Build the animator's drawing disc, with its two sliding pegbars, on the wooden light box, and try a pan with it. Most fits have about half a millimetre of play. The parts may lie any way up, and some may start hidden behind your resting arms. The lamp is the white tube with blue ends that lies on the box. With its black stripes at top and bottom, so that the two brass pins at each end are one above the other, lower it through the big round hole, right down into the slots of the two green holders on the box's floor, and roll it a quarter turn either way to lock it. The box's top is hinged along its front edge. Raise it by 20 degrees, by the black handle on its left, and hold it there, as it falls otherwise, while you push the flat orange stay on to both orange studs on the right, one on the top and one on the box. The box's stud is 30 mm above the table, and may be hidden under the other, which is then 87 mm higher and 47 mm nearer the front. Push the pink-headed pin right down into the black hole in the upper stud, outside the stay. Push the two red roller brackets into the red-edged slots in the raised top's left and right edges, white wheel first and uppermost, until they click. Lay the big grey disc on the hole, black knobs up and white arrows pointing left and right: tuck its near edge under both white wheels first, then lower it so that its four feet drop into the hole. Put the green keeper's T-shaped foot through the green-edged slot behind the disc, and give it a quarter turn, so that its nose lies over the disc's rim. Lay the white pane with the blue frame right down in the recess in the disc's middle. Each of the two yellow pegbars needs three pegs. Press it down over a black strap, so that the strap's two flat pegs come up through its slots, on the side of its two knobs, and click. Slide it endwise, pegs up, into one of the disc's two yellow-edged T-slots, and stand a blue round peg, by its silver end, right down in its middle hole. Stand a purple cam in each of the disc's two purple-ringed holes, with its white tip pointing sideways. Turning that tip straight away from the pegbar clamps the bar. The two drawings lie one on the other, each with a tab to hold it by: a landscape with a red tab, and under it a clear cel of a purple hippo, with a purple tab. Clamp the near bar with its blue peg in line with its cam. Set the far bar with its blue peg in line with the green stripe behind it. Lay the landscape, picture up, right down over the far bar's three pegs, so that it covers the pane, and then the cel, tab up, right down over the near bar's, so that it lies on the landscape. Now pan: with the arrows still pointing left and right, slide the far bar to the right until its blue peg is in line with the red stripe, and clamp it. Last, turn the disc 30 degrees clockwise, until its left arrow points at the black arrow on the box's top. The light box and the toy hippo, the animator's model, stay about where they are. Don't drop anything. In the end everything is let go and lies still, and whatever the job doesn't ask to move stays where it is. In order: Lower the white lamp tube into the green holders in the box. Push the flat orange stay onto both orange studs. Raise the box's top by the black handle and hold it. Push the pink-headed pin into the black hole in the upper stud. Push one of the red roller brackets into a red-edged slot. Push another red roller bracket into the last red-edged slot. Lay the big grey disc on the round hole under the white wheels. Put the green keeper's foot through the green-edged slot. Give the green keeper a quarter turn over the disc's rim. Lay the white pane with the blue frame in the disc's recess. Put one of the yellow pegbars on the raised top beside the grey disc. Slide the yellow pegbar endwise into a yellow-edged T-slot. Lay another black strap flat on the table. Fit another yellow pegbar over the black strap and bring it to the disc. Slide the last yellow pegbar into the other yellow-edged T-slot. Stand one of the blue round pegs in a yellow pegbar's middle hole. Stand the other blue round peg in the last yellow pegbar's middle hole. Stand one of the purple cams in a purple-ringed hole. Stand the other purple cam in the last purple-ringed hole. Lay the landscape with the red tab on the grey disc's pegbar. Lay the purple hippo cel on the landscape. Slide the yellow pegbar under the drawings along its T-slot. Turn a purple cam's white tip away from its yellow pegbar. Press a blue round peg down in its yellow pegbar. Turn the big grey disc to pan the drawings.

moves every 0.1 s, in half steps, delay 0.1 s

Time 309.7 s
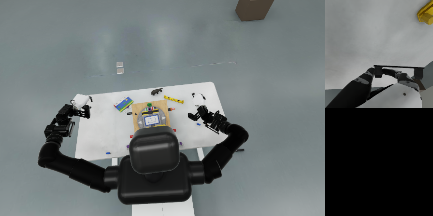C562 R568781407529587539450480584013e597706316 L381749386520594528513469594031e379687283

R507508525506480471490
R504498529508480471490
R502500529508480471490
R504500529508480471490
